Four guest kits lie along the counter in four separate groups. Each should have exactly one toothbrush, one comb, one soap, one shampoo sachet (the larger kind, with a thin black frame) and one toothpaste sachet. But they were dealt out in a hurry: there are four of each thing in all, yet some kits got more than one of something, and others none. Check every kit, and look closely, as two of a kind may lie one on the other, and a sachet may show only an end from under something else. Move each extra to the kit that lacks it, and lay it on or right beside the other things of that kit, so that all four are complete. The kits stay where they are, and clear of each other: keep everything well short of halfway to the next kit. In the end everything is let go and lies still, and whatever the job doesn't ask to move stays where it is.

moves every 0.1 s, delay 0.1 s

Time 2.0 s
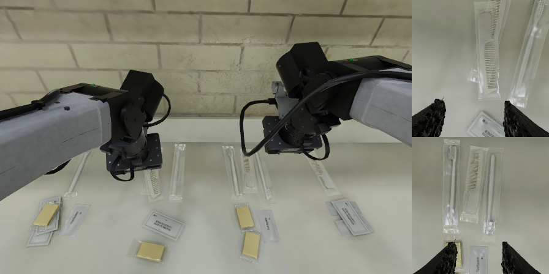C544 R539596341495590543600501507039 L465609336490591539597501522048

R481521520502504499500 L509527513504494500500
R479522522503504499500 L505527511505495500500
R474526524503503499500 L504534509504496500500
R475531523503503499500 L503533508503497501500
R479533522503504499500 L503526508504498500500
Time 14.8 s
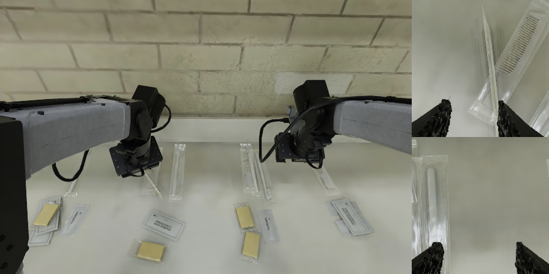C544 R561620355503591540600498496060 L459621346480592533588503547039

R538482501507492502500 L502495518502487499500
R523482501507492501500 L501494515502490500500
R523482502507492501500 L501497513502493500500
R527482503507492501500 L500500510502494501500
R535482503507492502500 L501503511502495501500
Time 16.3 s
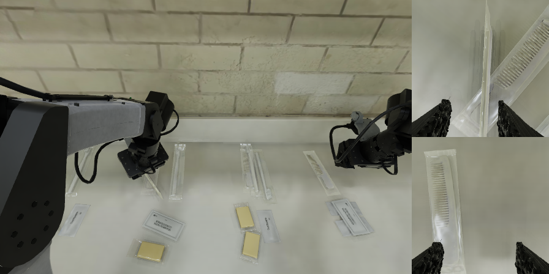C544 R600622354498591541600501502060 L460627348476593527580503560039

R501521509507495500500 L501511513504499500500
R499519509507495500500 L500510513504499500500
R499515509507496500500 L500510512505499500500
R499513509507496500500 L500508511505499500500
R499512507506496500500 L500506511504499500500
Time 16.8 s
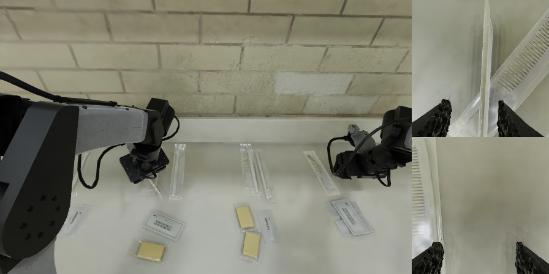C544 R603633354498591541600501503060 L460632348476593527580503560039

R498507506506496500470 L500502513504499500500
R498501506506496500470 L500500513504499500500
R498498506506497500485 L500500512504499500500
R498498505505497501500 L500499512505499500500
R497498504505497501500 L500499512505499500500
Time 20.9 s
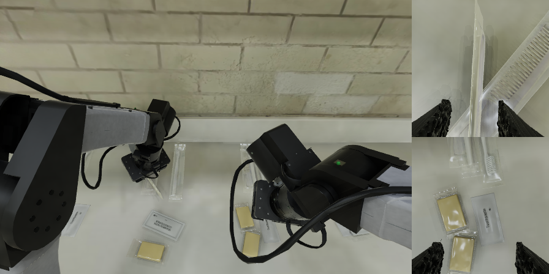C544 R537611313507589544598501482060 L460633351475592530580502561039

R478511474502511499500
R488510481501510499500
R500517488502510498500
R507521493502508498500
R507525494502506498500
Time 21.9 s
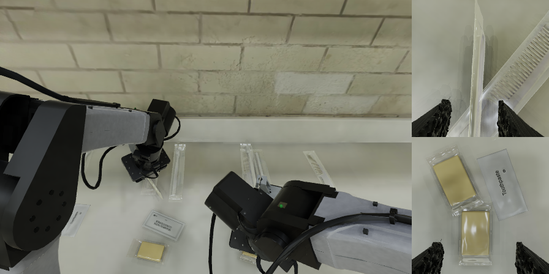C544 R530623304514590541596498471060 L460633351475592530580502561039

R502509502504501501500
R502509502504500500500
R502509502504500500500
R502507502504500500500
R502504502504500500500
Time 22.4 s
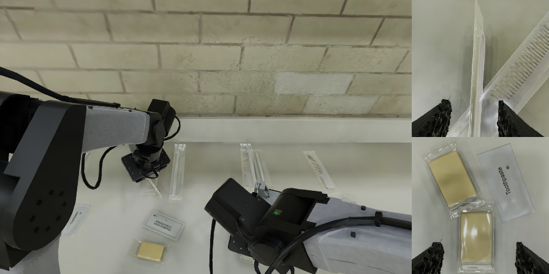C544 R530627304514590542596499471060 L460633351475592530580502561039

R502501502504500500500
R503500502503500500500
R503500501
R504500501
R504500501
R504500501
R504500501
R504500501
R504500501
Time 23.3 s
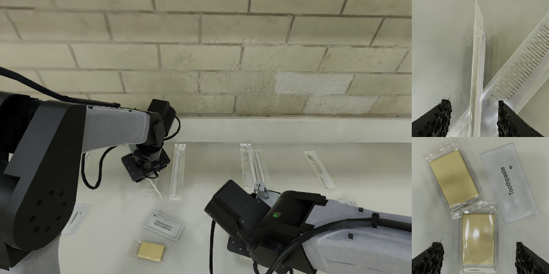C544 R529628304513590542596500471060 L460633351475592530580502561039

R502498501
R501497502
R500496502
R500497501
R500497501
R500497501
R500497501
R500497501
R500497501
R500497501
R500497501
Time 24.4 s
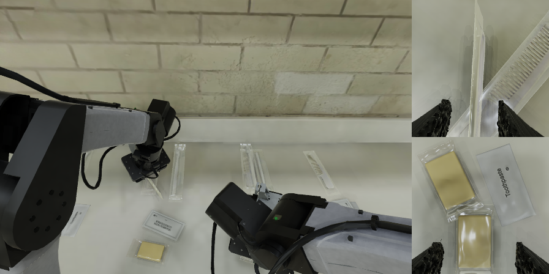C544 R530629304514589543596499470060 L460633351475592530580502561039

hold
hold
hold
hold
R499503498 L500500499500500500460
R498505496499500499500 L500500500500500500460
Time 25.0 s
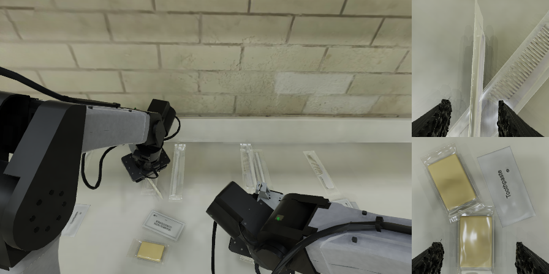C544 R530628305514589544596500470060 L460633351475592530580502561028

R497507495 L500500499500500500483
R497506496
R497508495498501498500
R497510495498501497500
R496512493497501497500
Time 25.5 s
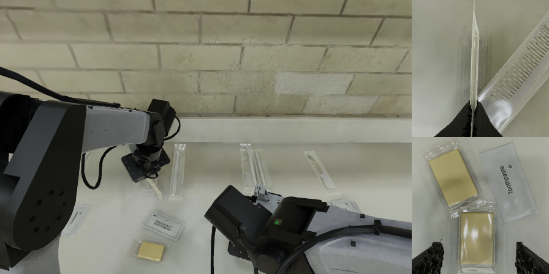C544 R529629304513589544596500472060 L460633351475592530580502561003

R497510495497501498500
R499510497498502498500
R499511498
R499512498
R500513498
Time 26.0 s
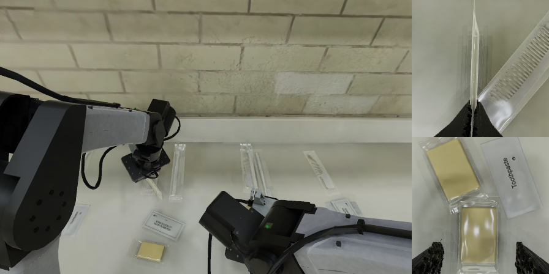C544 R529631303515589543596498472060 L460633351475592530580502561003

R500514498
R500513498
R500513498
R500512498
R500513498
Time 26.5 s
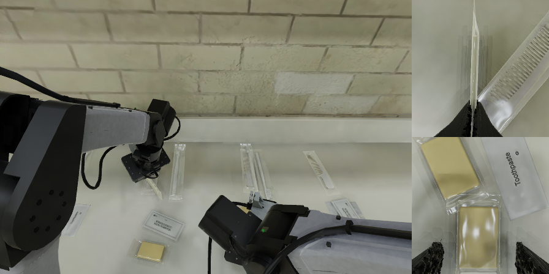C544 R529634303515589543596498471060 L460633351475592530580502561003

R500514498
R500514498
R500514498
R500513498
R500514497
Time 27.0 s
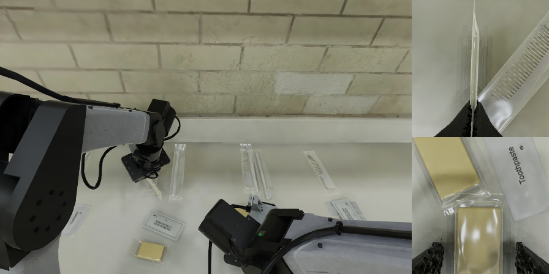C544 R529636303515589544596498471060 L460633351475592530580502561003

R500500500500500500500 L500500500
R500500500500500500500
hold
hold
R501501499499500500462
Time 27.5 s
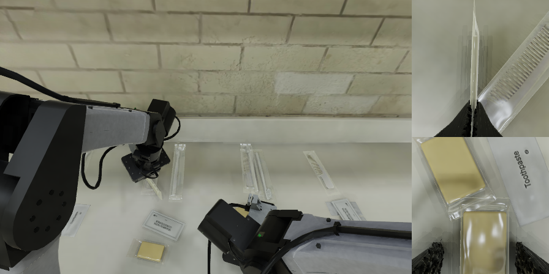C544 R528636304514588545596500471060 L460633351475592530580502561003

R501502499499500500462
R501502499499500500481
R500502499499500500489
R500502499499500500489
R500502499499500500489
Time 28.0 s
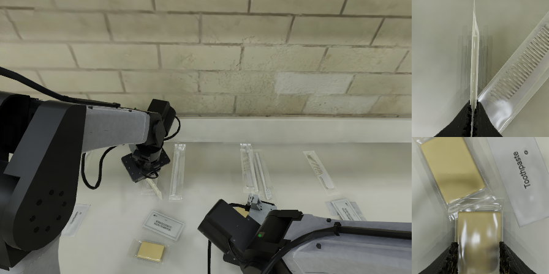C544 R528636304514588546596500471034 L460633351475592530580502561003

R500502499
R500503500
R501505500
R500506501
R500500500500500500490
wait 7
R500491500 L500491500
R500481500 L500482500
R500463501 L499465500
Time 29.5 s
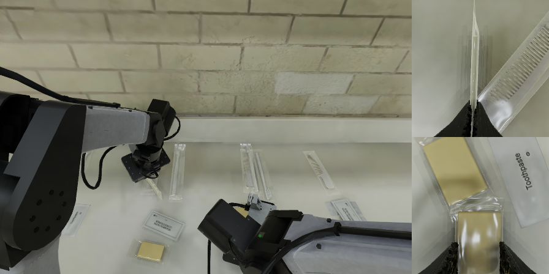C544 R528636304514588546596500471034 L460633351475592530580502561003

R499448502 L498447502500501500497
R507446506 L492446504500504502497
R519453507498498497490 L485453501498507504497
R528461507496497495490 L479466497494510507497
R520474502495496495490 L481478495493508506497
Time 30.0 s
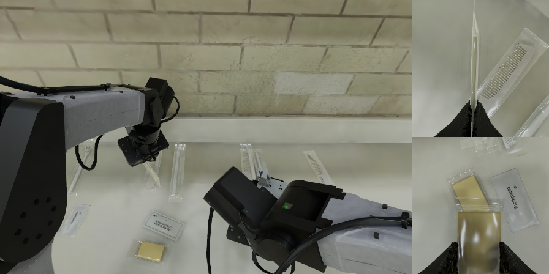C544 R529618308511586550595505470034 L459620354475591532581502558003

R521484507495494497490 L480484497494510507497
R525493513495492498490 L481489498494511507497
R533495520496492500490 L477490500494512508497
R521495516497491501490 L480490501496510507497
R517498518498489501490 L481490502496511507497
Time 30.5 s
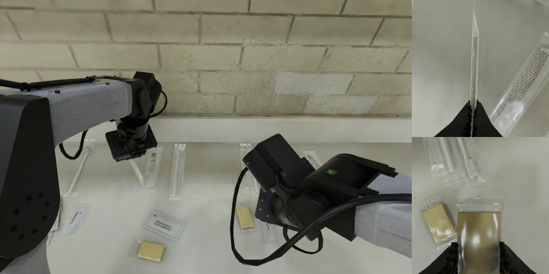C544 R543613314516587546595499469034 L452618353471592527586512550003

R517501522499488502490 L481491503496512508497
R523501529500489503490 L478492504496512509497
R516501525501490503490 L481492504497510507498
R513502527501488503490 L481493505498511508497
R515504530501488503490 L480494505498512508497
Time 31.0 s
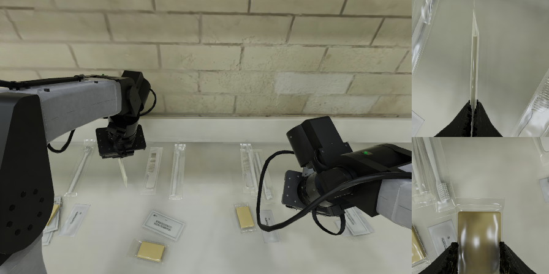C544 R555613321515589544597497474034 L445618353467591526589521539003

R522503535501489504490 L477494506498512509497
R515499532503489504490 L481495506499510507497
R513494537505488504490 L481496506499511508497
R516491541506488504490 L481497506499512508497
R523492545506489504490 L478497507499512509497
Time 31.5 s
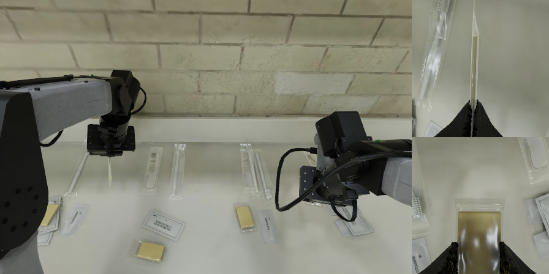C544 R566617327511591540598496480034 L439618353463589526591530528003

R518492539506490503490 L481495507501510508497
R516493538506489503490 L480493508502511508497
R519493540506489503490 L480493508502512509497
R526494544506489503490 L477491509503512509497
R521494539506491503490 L481487510504510508497
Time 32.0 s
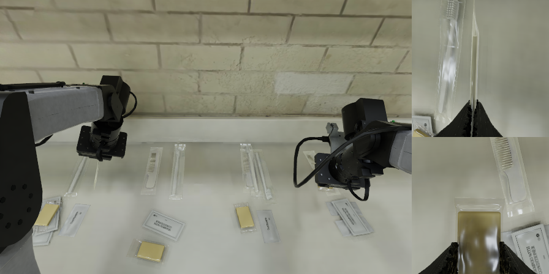C544 R575617336509591540599497486034 L432620353459587526591538517003

R519499537506490503490 L481489511505511508497
R519504538506490503490 L481493512505512509497
R525509541506490503490 L478498511505513509497
R518506534506492502490 L482494511505510508497
R508514528507493502490 L488503512506507506497
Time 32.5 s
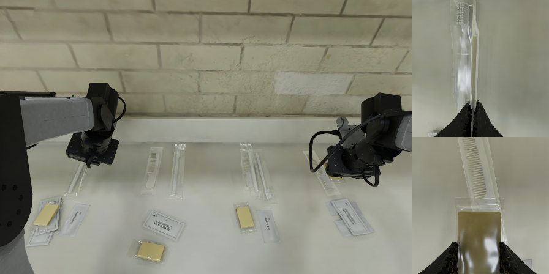C544 R588621346506592539600498491034 L424624353455584530589546504003

R500523523507494502490 L494512513507505504497
R499527521507495503490 L496517511506504503497
R497533515505495503490 L496520511505503502498
R496531513505496503490 L496522512505502501497
R497524515506497503490 L496524509503501501497
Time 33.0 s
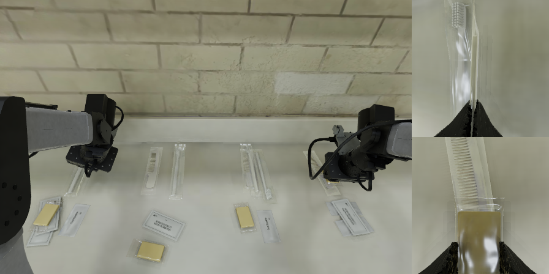C544 R590630349505592540600497494034 L423629355454581535587549502003

R497519515506497503490 L497522507
R497512514506497503514 L497513507502501501525
R496507513505497503514 L497507507502501501525
R496506510504497503511 L497505505502501501518
R495506509503497503500 L497505504
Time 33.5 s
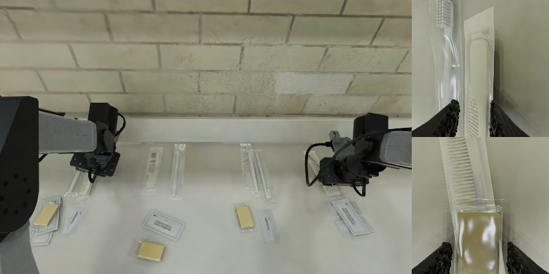C544 R590635350505591542600497495047 L423634356453581536587549502027

R495506509503497503500 L497506503
R495507508503497504500 L497506503
R495498508502497504500 L500498500
R495489507502497504500 L502491497
R495472507502497504500 L507477492
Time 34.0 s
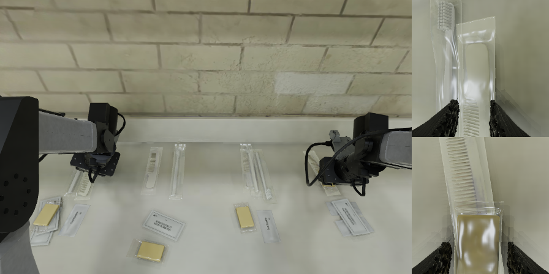C544 R590635350505590543600497495047 L423634356453580537587549503027

R495455508503497504500 L511464487
R484438509504497503500 L506453472501500495500
R473428508504497503500 L503449461501500490500
R460445504503497503479 L496465454500499486540
R450466501500498504479 L492484453498500483540
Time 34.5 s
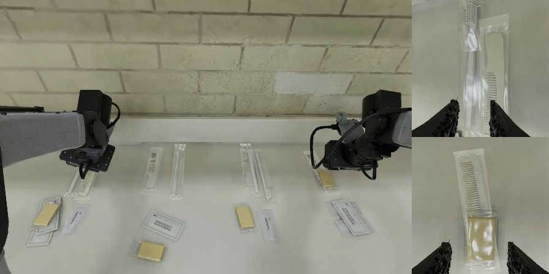C544 R588618353504589545600497497042 L423619349455580539588548504037

R448485497498500504489 L489500454497500482521
R466492497498502504500 L497505468496502485500
R468490500500503503500 L501500472499505486500
R466489502502503502500 L500496473501506485500
R456488503502502502500 L496494465502506484500
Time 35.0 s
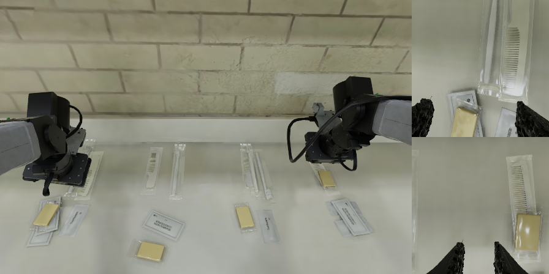C544 R571614352501591542600499500027 L417617334465586536594534509067

R463489503503501502500 L498494474502505487500
R466490502502503502500 L502495475502507486500
R466490502503503502500 L502497473502507485500
R458490503503503502500 L499496466502507483500
R465489503503502502500 L501495474502507486500
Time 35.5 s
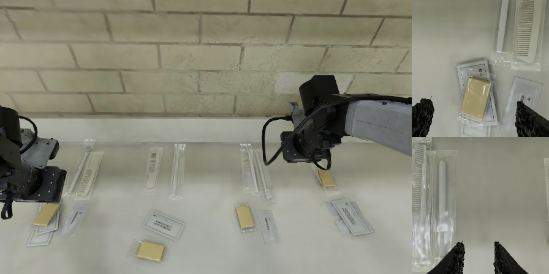C544 R558614351501591542600498501027 L412615323475589538597522511067

R467495504502503502500 L505502477503509486500
R467501506502504502500 L506510476504509485500
R461506507502503502500 L504514471504509484500
R468506508502502502500 L506507480505508488500
R481515511502503502500 L512509493506509491500
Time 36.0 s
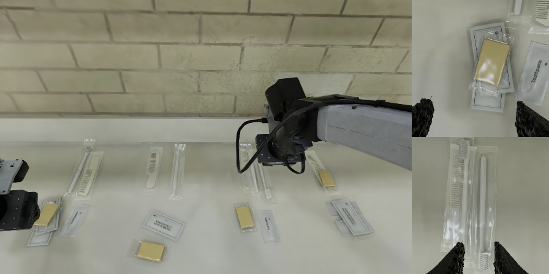C544 R542615349500591542600498503027 L405618309488592538599507514067

R490519513503504502500 L514513501506509494500
R491523513504503502500 L512517503505508495500
R491527510502502502500 L506514507507506497500
R491522509502501502500 L502509509507505498500
R491517510503501502500 L502509510507504498500
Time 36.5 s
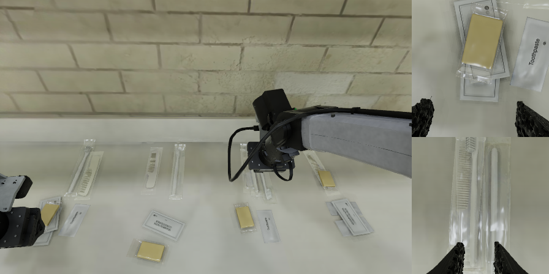C544 R539622349501591542600498501027 L408625305495592538599501510067

R492515509503501502500 L503508510506505498500
R492515508503500502500 L503508510506504497500
R493516508 L503507509506504497500
R493516507 L504507509506504497500
R493516508 L504507508506504498500
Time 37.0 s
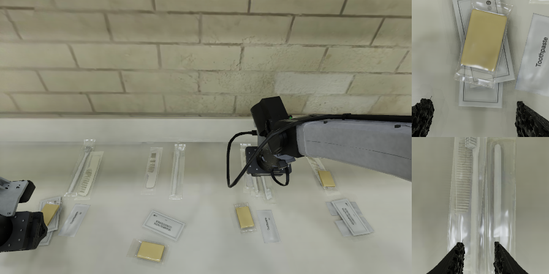C544 R539625350501590543600498501027 L408628306495592539600501510067

R493514507 L504506508505504497500
R493511507 L504503509505504497500
R493508506 L504501509505504497500
R493507506 L504499508506504498500
R493507505 L504499508506504498500
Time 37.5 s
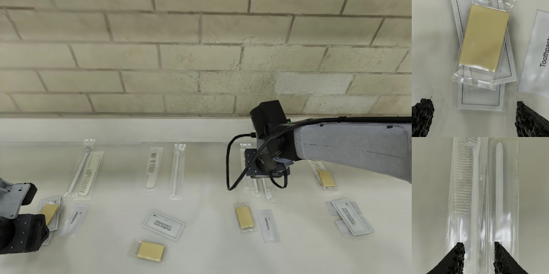C544 R539627350501590544600499501027 L408630306495592539600501510067

R493507505 L505499508505504497500
R494507505 L505498508505504497500
R494507505 L504498508505504497500
R494507505 L504498508505504497500
R494507505 L504498508505504497500
R494507505 L504498508505504497500
R494506504 L504498508505504497500
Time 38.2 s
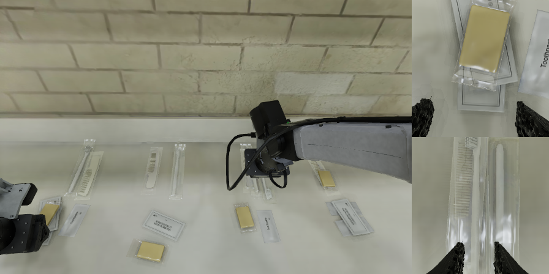C544 R539628351501590544600499501027 L408631306495592540600501509067

R495504503 L504498507505503498500
R496501502 L503498506504502499500
R498501501 L502498504502502499500
R498501500 L502500502
R498501500
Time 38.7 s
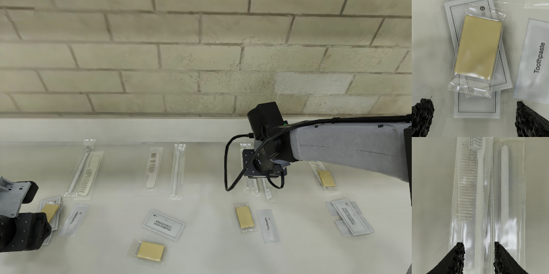C544 R538629352500589545600499501027 L408630307497590543600500507067

R498501500
R498501500
R498501500
R498501500
R498501500
R498501500
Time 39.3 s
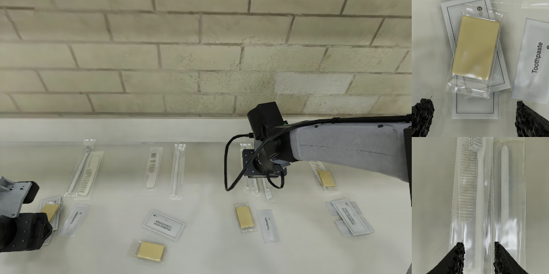C544 R538629352500589545600499501027 L409630308498590543600499506067

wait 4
L500502499
L501505499
L502506499
L503508498500500499500
L504511496
L505511496
L504512496
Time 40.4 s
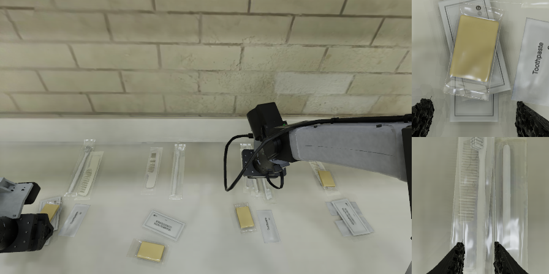C544 R537629352500590545600500501027 L409632308499590543600498506067

L502511498
L501510498
L501510498
L501510498
L501511498
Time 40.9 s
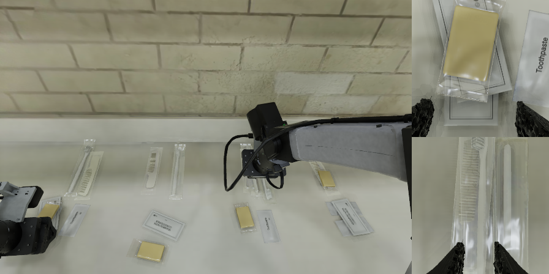C544 R537629352500590545600500501027 L409635307499590543600498506067

L501512498
L501511498
L501511498
L500500500
L500500500500500500500
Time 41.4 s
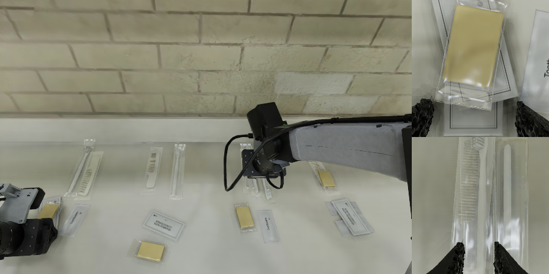C544 R537629352500590545600500501027 L409637308499590545600499505067

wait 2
R501503499
R501506498500501499500
R502507498
R503510496
R504511495
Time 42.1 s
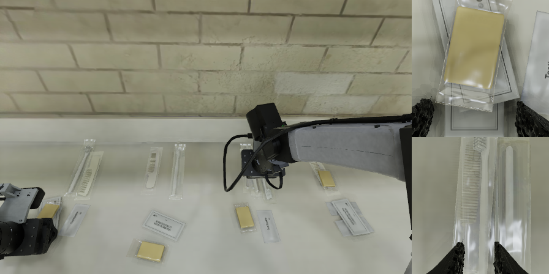C544 R537630352499589545600500501027 L409637309498589545600499505067

R505510495
R504511496
R504511498
R504510498
R504510498
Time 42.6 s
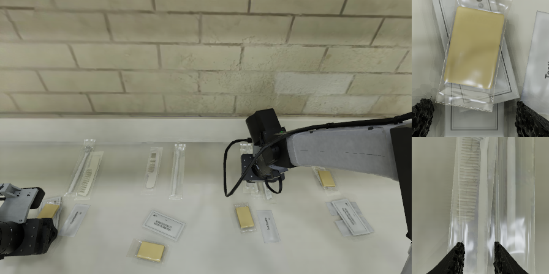C544 R537633351500589545600500501027 L409637309498589545600499505067

R504510498
R503509498
R503510498
R504510498
R504510498
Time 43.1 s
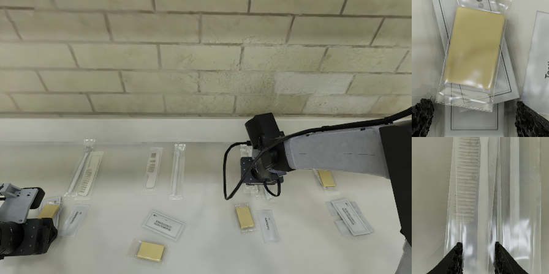C544 R537636351500589545600500501027 L409637309498589545600499505067

R504512496
R504515494498502498500
R500500500500500500500
R500500500500500500500
hold
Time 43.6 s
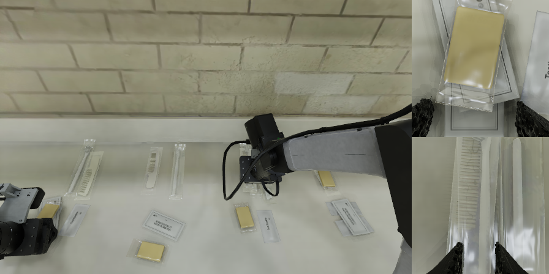C544 R536636353499588548600501501027 L409637309498589545600499505067

hold
R501500499499500500481 L500500500500500500472
R501500499499500500481 L500501501500500500472
R501501498499500499491 L500501501500500500485
R501501498499500499491 L500501501500500500494
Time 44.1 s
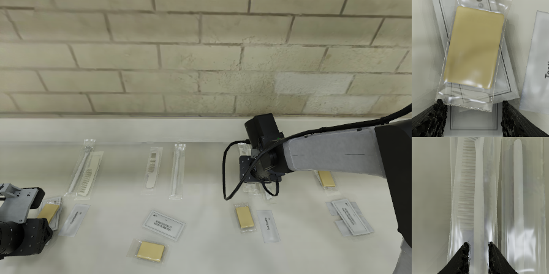C544 R536636353498588548600502501017 L409637309498589545600499505045

R502501498499500499491 L500502500500500500494
R502501498 L500501500500500500494
R502501498 L501502500500500500505
R502502499 L501503501
R502504500 L501504501
R502505500 L500506502
R500500500500500500490 L500500500
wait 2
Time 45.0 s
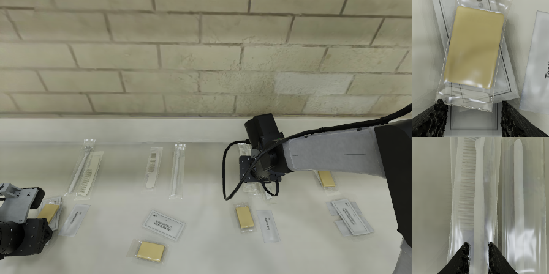C544 R536636353498588548600502501017 L409637309498589545600499505045

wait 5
L500493501493500500500
L500487501486500499500
L497481497481500500500
L499481491479499500500
L502491470480498499500
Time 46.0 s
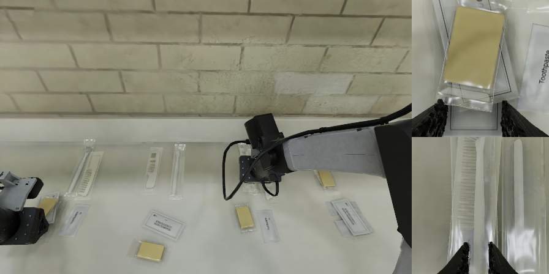C544 R536636353498588548600502501017 L407631311499593537600500503045

L505498453482497499500
L505502458487498499500
L502495459486499501500
L502492460483501501500
L502488462477501501500
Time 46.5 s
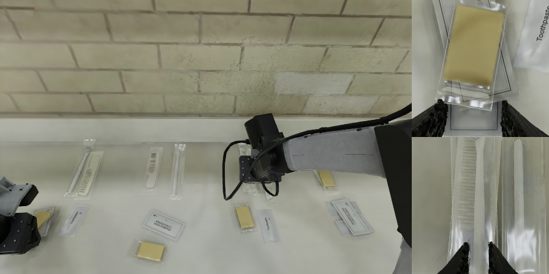C544 R536636353498588548600502501017 L409629300502598521600497506045

L499482467474501502500
R500492500 L496480478472501502500
R500484500 L499485481469501501500
R500472500 L503483483475500500500
R500460500 L504475482482499500500
